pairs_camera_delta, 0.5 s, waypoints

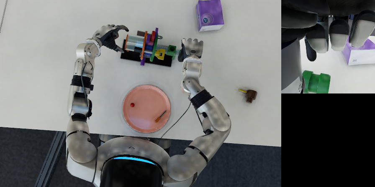R 158 -157 822, -8 8 99, -18 98 -10, 35, tips -14 -73 126, -14 -121 125, -1 -82 78, 13 -84 74, 29 -88 66. L -65 -198 822, 81 21 54, 19 -98 10, 67, tips 14 47 136, 13 132 135, 20 80 83, 32 82 74, 44 86 63. Camera 899, 0 -12 -99

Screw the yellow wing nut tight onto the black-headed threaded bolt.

R: position x=-2 y=+1 z=+25 rotation rx=+0.2 ry=+0.0 rz=+0.1 grip=-1 thumb thumb_x=+0 thumb_y=+0 thumb_z=+0 ring ring_x=+0 ring_y=+0 ring_z=+0 | L: position x=+21 y=+5 z=+13 rotation rx=+0.2 ry=-0.3 rz=-0.8 grip=+3 thumb thumb_x=+0 thumb_y=+0 thumb_z=+0 index index_x=+0 index_y=+0 index_z=+0 middle middle_x=+0 middle_y=+0 middle_z=+0
